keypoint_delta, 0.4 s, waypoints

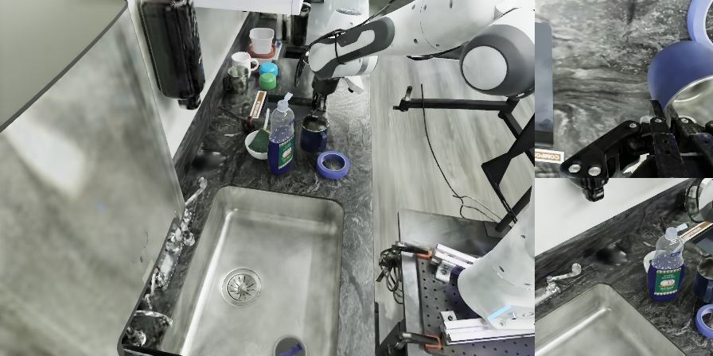R 151 717 910, -17 99 0, -1 0 -100, 6. Camera 992, 0 74 67, 100 0 0

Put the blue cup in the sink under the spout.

R474508322499500493499500505
